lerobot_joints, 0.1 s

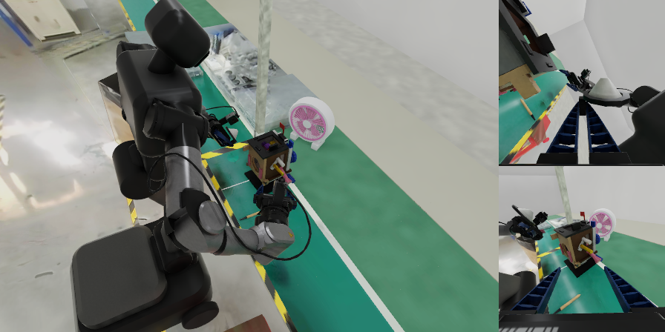R joints 25 -74 7 -93 14 -59 -29, 275 -288 201, 48 83 -27, 85 -52 -10, 85. L joints 13 18 -19 -107 -62 -65 -50, 207 -42 244, 19 -96 19, -41 10 91, 11. Camera -130 -892 1081, 31 62 -73, 90 -43 1
{"right_j1.pos": 24.6, "right_j2.pos": -73.6, "right_j3.pos": 6.7, "right_j4.pos": -93.0, "right_j5.pos": 14.3, "right_j6.pos": -58.9, "right_j7.pos": -29.4, "right_grip.pos": 84, "left_j1.pos": 13.5, "left_j2.pos": 18.0, "left_j3.pos": -18.8, "left_j4.pos": -106.6, "left_j5.pos": -61.9, "left_j6.pos": -65.0, "left_j7.pos": -50.1, "left_grip.pos": 11}

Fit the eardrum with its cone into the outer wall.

{"right_j1.pos": 21.4, "right_j2.pos": -75.4, "right_j3.pos": 7.7, "right_j4.pos": -91.5, "right_j5.pos": 19.4, "right_j6.pos": -61.5, "right_j7.pos": -33.4, "right_grip.pos": 85, "left_j1.pos": 13.2, "left_j2.pos": 12.3, "left_j3.pos": -21.8, "left_j4.pos": -92.8, "left_j5.pos": -62.0, "left_j6.pos": -67.4, "left_j7.pos": -40.8, "left_grip.pos": 0}
